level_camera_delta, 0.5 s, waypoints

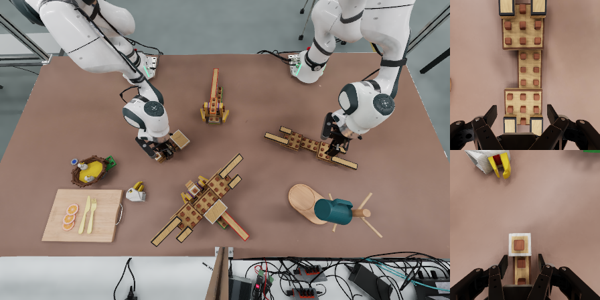R -337 914 311, -19 97 -18, -71 -1 71, 60. L 493 847 327, 1 100 -1, 37 1 93, 89. Camera 939, -2 94 34, 100 2 0

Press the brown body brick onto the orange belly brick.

R500500500500501500460 L500500500500500500501
